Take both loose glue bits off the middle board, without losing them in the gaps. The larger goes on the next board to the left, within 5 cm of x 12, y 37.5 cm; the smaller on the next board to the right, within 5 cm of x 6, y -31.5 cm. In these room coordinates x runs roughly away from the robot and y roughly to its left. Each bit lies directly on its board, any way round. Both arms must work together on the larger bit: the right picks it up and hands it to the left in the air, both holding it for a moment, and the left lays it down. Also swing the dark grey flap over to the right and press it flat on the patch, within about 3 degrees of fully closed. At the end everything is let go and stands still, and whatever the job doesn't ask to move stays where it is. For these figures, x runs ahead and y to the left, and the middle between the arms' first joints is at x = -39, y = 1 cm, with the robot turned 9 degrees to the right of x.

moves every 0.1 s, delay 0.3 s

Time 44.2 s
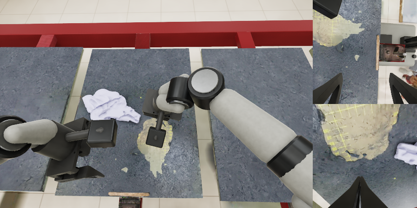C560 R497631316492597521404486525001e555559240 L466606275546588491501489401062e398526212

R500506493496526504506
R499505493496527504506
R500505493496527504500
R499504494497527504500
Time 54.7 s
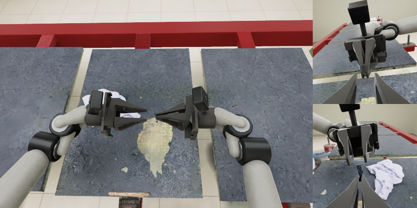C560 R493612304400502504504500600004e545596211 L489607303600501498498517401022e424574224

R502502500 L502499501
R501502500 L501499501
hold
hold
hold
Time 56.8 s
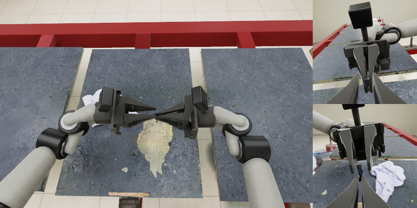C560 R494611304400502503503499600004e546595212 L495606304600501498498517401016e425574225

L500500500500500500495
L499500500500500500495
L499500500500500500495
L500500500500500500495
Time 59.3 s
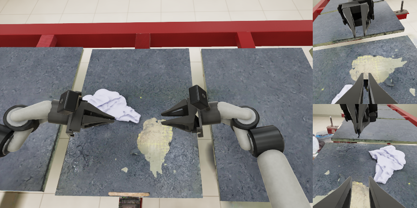C560 R497616305403526499498497600022e557590215 L465612302592538498491516402006e410561221

R503507512507496474500 L442511494501500527500
R501506512507496475500 L441511494500500527500
R498507510506495475500 L441511495500500526500
R498505511506495475500 L443510495501500526500
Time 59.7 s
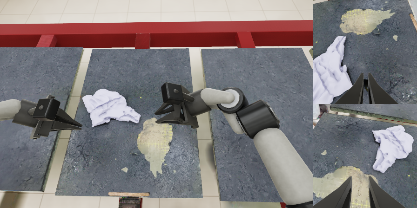C560 R495619307419558494488493599022e562581223 L441618300571570498485512402006e403550218

R498504512506495475500 L443511494501500526500
R496505510505495476500e486471524 L442511494500500526500
R496504509505495476500e482471523 L445512494500499526500
R498503512506495475500 L448513494501499526500
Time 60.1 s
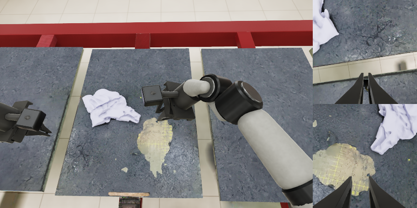C560 R495624311446584495479492597022e561573230 L418624298539592499481507402006e400542216

R497503513506495476500 L465521496501500517500
R495506508505494475500 L480528499500500507500
R495511505503496485500 L491532498
R494515504501498494500 L503532497
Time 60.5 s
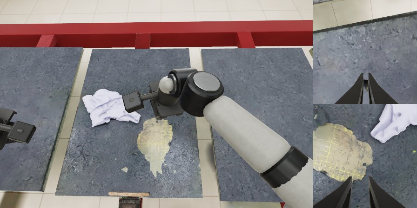C560 R495628314479598498470496595022e553564238 L396630296504600500480501402006e399539215

R499518503e486497503 L506520500
R501519502 L503510501
R498509502 L500504501
R495501501 L500502500
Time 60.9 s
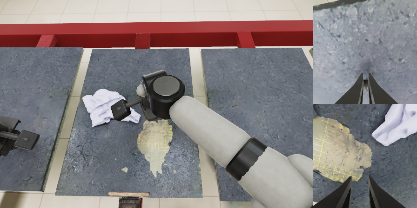C560 R492634315498600499465500594022e543560242 L391641295499600499481499402006e401545217

R494497501 L500502499500501500514
R497498501 L501502499500501500512
R497498502 L501502499500500500507
R497498502 L501502499
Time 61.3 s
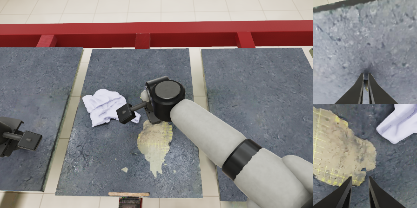C560 R495639315500600498466502594022e541560242 L392642295499600500481500402008e402547218

R498499501
hold
hold
hold
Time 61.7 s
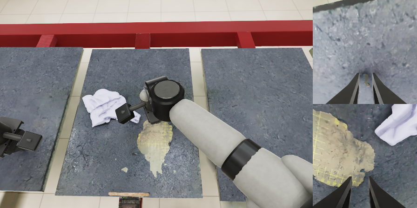C560 R494639315499600499466501594022e541560242 L392642295499600500480500402017e402546218

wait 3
R501504502 L500488500
R502508503 L500477500
R503511502 L501466500
R502512500 L501459500
R500511498 L521470498505508497500
R500510498 L537483495509516494500
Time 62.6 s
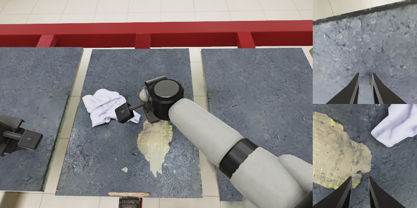C560 R493640316499600500465500594022e539559242 L394638295501600501479501402017e401544216

R501508499 L549496489510519492495
R502508498 L554500488511519492495
R501507498 L555501489511520492494
R501506498 L555501489511520492500
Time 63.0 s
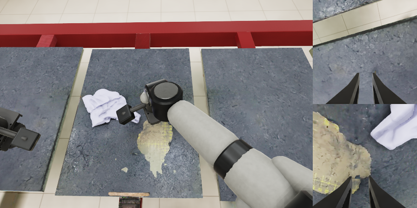C560 R493643317499600500465500594022e537560242 L405627295507599510466512407016e397535212

R501504499 L555501489511520492500
R502503499 L556501489510520492500
R502503499500500500495 L556502489510519493500
R502502499500500500495 L558502490511519492500
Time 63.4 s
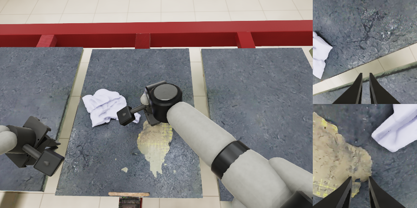C560 R493644316499600500465500594022e536560242 L429627291524595522444532423009e396534208

R502503498500500500492 L561504490511521491495
R501502498500500500493 L556506491511521491495
R501501499500501500494 L544515497506512494500
R501501499500500500495 L535523503501503498500
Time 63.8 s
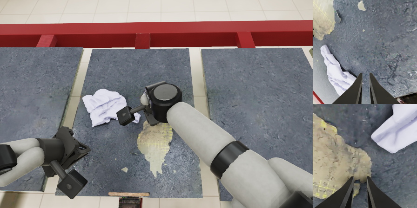C560 R493644316499600500465499594016e536560242 L451628287540587528430549448006e396538209

R501501499500500500495 L522525507
R501501500500500500495 L515522507
L506514504
L501506502
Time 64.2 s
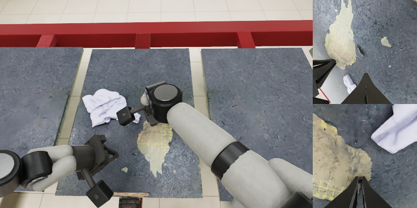C560 R493644316498600500465499594006e536560242 L468633286551581527428558463000e400548212

R499500500500500500506 L497501502
L497501502
L498501501
L498501501
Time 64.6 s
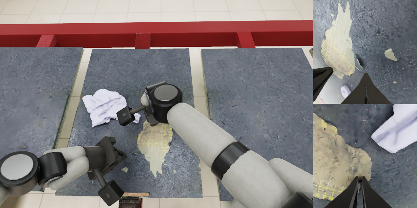C560 R493644316498600500465499594006e536560242 L472638286552581527428558462000e402553214

L498501502
L498501501
L499501500
L500500501
hold
R501498500 L501507502
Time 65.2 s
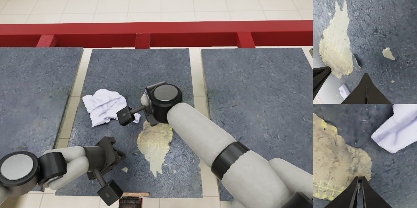C560 R493644316498600500465499594006e536560242 L471639287551582527427557462000e403553214

R501496500 L503513504
R500493500 L506511503
R501492500 L509507502
R500493501 L506502502
R499495501 L502500501
R499496501
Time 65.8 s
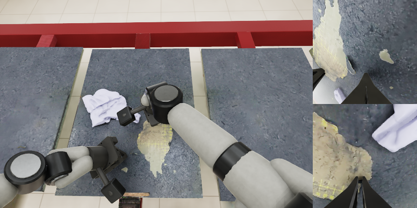C560 R493644316498600501465498594006e537561242 L471643288549583527427556461000e404556215

R499495501
R499495501
R500495501
R499497500
R499498500
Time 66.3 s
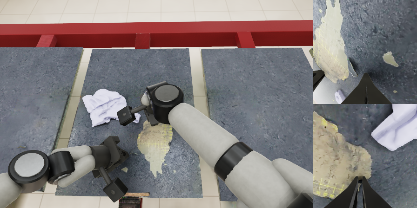C560 R493644316498600501465498594006e538561242 L472643289550582527427557462000e405557215

hold
hold
hold
hold
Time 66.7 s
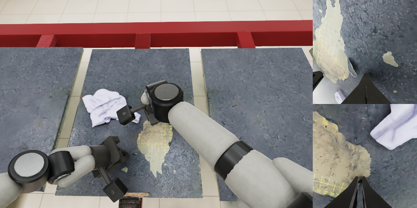C560 R493643317498600501465499594006e538560242 L472643289550582527427557462000e405557215

hold
R500489500 L503500501
R500478500 L505500503
R506469502 L507497503
R514467502 L506493503
R536479498 L505492503
R553491496 L507490504
R568502494 L509490506
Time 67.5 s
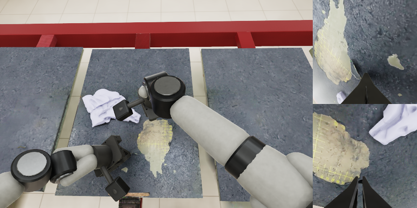C560 R493633316498600501464498593006e544559242 L474643289550582527427557462000e406557216

R572506492 L511490507
R570505492e547487483 L514493507
R566504491e542485482 L515495508
R568501494 L514500508
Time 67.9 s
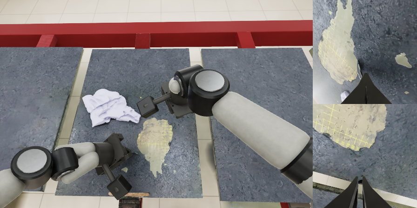C560 R513628314499600501465499593006e561556238 L476641290550583526427556462000e406557217

R568500495 L512503507
R565502496 L506506505
R562505494 L503507504
R543519494 L501507504
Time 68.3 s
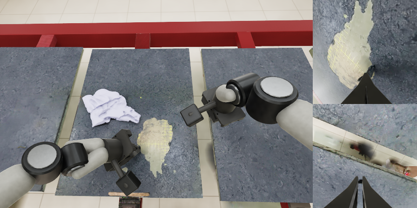C560 R539630309499600499464501593006e578551231 L481640292551582526427558462000e408559218

R528529497 L501505503
R510534497 L502503501
R498531499
R495520502
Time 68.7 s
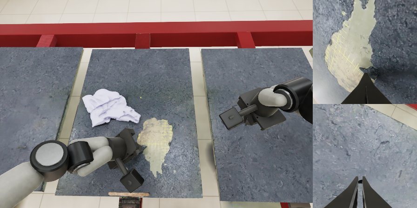C560 R561633307500600500465500594006e585549225 L482643293550582526427557462000e410561220

R498510503 L500501501
R500504504
R500503503
R500503502
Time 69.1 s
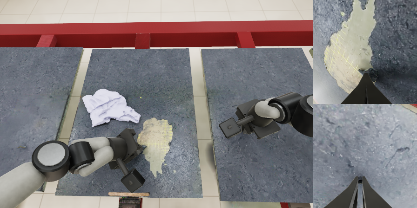C560 R562643305499600499465501594006e583553225 L483643293550582526427557462000e411561220

R500503502
R501503502
hold
hold
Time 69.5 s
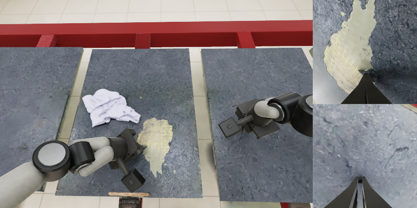C560 R562643306499600499465500594006e583554226 L483643293550582526427557462000e411561220

hold
hold
hold
hold
